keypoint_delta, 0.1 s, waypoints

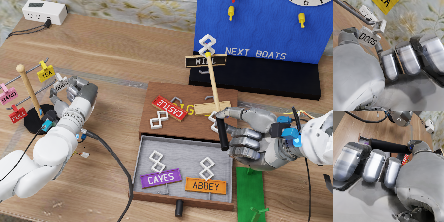R 106 630 457, -89 8 45, -5 -100 7, 12, tips -39 -149 230, -39 -171 232, -15 -140 134, 6 -140 130, 26 -146 123. L -287 796 686, -68 0 74, 74 1 68, 39, tips -44 147 226, -44 199 227, -16 156 126, 5 157 121, 24 162 112. Camera 883, 0 80 60, 100 0 0

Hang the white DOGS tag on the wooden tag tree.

R500500500499487501501512499t499502501i500500500r500500500 L492503492472500475529500527i500500500
